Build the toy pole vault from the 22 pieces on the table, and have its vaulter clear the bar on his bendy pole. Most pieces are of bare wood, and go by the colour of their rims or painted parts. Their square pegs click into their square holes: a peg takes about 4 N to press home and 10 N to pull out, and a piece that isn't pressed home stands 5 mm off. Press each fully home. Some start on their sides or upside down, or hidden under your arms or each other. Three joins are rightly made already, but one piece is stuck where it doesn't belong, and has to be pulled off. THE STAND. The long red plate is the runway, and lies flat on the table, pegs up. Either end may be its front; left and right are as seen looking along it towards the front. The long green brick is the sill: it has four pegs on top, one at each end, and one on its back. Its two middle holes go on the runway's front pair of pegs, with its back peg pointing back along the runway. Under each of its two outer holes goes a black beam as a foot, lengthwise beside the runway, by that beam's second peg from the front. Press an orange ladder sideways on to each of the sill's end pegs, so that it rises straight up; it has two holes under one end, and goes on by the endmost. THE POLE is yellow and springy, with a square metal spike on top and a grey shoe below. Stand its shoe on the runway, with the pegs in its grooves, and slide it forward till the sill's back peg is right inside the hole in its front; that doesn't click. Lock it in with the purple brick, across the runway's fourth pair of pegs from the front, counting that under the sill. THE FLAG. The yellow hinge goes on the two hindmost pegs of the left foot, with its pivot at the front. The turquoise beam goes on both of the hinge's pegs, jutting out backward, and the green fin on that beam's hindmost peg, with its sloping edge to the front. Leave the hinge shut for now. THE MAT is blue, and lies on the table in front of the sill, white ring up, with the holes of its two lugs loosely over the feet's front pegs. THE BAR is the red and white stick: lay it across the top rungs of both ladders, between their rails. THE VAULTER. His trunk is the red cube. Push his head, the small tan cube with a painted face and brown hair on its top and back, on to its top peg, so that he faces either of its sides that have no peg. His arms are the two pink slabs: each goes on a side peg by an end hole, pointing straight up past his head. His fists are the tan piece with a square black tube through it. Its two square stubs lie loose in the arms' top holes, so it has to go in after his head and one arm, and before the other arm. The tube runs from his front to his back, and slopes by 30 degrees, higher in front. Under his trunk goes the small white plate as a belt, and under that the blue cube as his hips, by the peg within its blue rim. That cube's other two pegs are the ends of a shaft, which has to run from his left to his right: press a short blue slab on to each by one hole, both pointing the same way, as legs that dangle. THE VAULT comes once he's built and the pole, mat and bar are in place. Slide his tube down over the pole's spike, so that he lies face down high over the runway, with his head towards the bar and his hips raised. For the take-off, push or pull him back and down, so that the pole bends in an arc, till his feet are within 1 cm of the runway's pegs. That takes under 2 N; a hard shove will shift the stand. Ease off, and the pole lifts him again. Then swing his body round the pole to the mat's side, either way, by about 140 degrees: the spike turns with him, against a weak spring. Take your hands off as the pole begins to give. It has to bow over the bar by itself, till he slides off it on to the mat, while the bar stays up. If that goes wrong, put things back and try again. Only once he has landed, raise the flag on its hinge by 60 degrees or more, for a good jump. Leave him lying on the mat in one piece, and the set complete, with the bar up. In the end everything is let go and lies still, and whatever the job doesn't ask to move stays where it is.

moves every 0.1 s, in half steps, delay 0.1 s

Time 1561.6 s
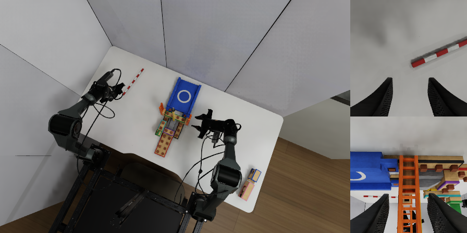C578 R526763304434570526462499407044 L415772346506595531583478551041

L456468562551562538500
L481472548543560532494
L497476539536556524494
L512482529531554518500
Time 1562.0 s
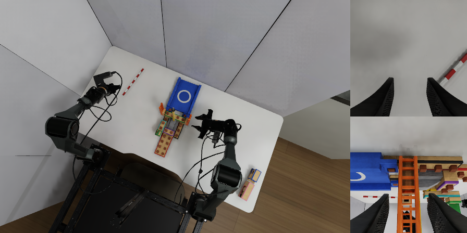C578 R527763303434570526462498407044 L406770354502585553598488516037

L520486523527552513500
L531492515526554512500
L543498510523558512500
L565512499522568507500
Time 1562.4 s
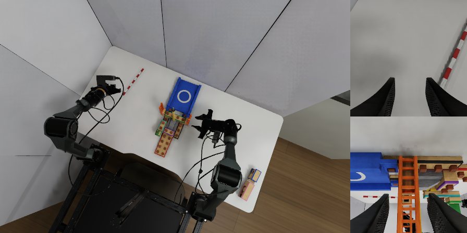C578 R527763303434570526462498407044 L408769356512577562599495487036

L582528488521576503500
L587544497514566498500
L584552509512554495500
L554534514507530496500
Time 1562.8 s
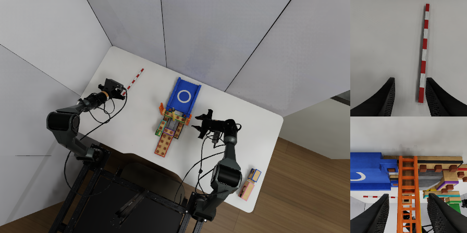C578 R527763303434570526462498407044 L419775354534573560587500451036

L533508517507516496500
L519490516507506496500
L515488514506504495500
L513490512505504496500
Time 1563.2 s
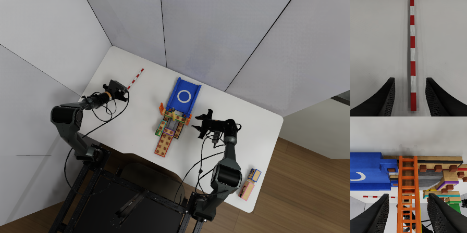C578 R527763303434570526462498407044 L422779355539572557583500444036

L513490512505502496500
L510490512
L510490512
L510490512
L510490512
L510490512
L511492509
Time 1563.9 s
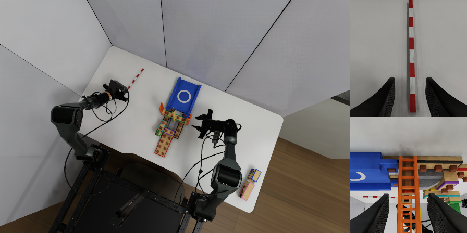C578 R527763303434570526462498407044 L423779355540571557582500443036

L508496506
L504498505
hold
hold
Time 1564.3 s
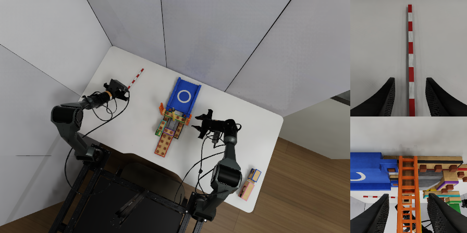C578 R527763303434570526462498407044 L424778356541570558582500443036

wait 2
L512514514
L521526524
L521526521
L518524521502500499500
L516520518
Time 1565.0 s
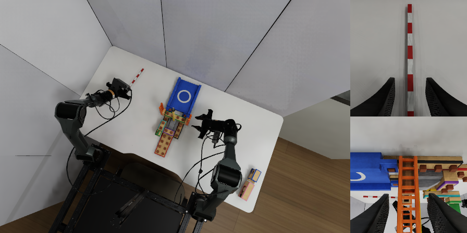C578 R527763303434570526462498407044 L427782359541570558582499443036

L513518518
L510514515
L508510509
L508508509
